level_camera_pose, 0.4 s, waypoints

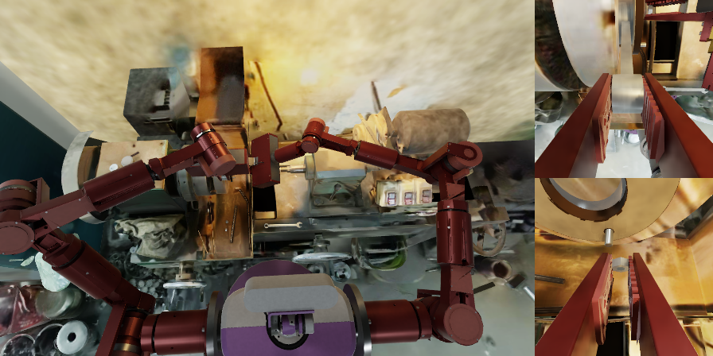R -102 949 423, -73 69 5, -4 -12 99, 9. L -141 831 348, 0 100 9, 100 0 5, 16. Camera 1105, -1 92 38, 100 1 0
R475737356427569505496488599009 L465708337500600509600500505016

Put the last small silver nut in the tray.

R475737356427564523495462592000 L465708337500600509600500505000
